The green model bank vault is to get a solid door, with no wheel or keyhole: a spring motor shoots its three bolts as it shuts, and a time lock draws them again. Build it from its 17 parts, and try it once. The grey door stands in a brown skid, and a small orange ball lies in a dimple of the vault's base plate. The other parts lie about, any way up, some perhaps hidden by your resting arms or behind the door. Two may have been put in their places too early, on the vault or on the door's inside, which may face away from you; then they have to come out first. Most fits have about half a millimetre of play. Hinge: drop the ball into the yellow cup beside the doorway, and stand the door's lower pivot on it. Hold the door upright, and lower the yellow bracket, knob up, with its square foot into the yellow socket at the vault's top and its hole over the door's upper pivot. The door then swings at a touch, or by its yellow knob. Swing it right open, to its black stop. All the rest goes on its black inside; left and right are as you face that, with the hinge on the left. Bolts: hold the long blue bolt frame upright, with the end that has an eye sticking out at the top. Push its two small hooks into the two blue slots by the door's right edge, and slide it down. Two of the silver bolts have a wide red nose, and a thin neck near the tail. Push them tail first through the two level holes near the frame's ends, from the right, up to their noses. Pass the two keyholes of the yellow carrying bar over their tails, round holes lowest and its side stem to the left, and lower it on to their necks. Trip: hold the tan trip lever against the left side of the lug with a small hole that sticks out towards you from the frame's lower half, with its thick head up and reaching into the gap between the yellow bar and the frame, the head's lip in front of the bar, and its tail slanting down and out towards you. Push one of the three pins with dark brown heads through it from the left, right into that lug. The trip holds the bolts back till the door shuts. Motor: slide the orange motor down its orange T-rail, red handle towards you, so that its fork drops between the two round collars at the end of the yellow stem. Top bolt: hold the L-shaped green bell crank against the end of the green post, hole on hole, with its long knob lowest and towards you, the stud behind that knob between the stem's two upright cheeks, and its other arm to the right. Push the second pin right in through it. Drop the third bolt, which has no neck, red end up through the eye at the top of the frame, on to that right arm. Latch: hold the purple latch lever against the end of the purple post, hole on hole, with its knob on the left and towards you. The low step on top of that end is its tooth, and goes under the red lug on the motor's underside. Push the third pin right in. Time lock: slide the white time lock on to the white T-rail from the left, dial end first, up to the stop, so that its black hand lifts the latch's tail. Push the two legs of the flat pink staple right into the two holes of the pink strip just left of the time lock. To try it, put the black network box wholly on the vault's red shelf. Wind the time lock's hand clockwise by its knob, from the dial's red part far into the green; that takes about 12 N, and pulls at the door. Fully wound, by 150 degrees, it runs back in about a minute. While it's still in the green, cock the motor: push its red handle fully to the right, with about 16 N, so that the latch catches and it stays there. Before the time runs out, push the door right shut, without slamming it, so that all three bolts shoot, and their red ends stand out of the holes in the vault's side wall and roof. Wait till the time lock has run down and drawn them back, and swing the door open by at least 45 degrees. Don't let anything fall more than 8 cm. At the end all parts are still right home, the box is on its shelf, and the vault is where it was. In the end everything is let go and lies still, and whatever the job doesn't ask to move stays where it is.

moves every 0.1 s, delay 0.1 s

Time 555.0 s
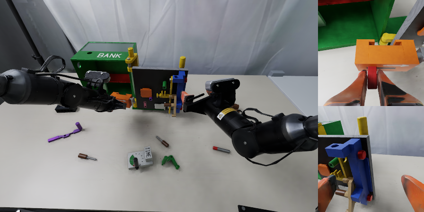C544 R533574349466516593594512532099 L462594351519577560597496474012

R505478492508489500500 L526480488498498503490
R504482486507487499500 L524477492501496504490
R505483481506485498500 L525473494503493505490
R507489475504483496500 L529469498507489503490
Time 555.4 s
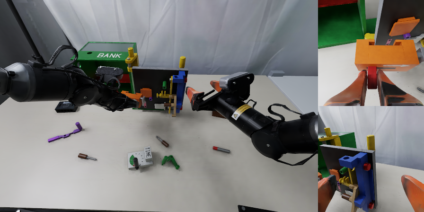C544 R535567345453508588588508547099 L472588347514579560597501476012

R505495470503482494500 L531467502510486501490
R505506467499483493500 L526478508509486499490
R505511468497485493500 L519490512506487498490
R505511475496489494500 L511498511503489498490
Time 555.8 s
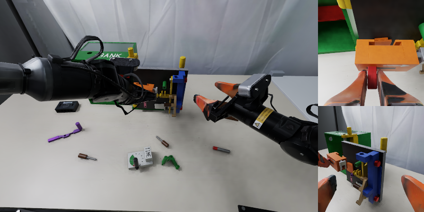C544 R537566336439510578579502562099 L482580348508573568599502486012

R505511480495493495500 L503500510502492500490
R505511485495495496500 L499499508501495501490
R506510488496497497500 L497498508501497502490
R505509490496498498500 L497498507
